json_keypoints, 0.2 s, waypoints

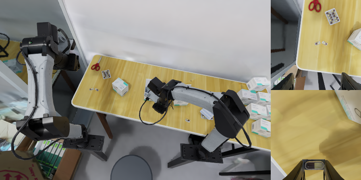R 209 -84 55, 6 3 -100, 84 -54 4, 25. L 271 355 301, 44 -1 -90, 0 -100 2, 56. Camera -156 41 862, 51 2 -86, 9 -100 2
{"right": {"points": [201.1, -87.1, 174.7, 189.6, -71.9, 54.1, 227.8, -96.2, 55.9]}, "left": {"points": [218.3, 356.7, 408.7, 271.5, 317.2, 301.7, 271.3, 393.3, 300.5]}}

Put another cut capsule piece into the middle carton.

{"right": {"points": [210.8, -73.9, 254.3, 224.0, -53.5, 134.8, 247.1, -89.4, 138.9]}, "left": {"points": [218.2, 356.7, 408.7, 271.6, 317.1, 301.7, 271.3, 393.5, 300.5]}}
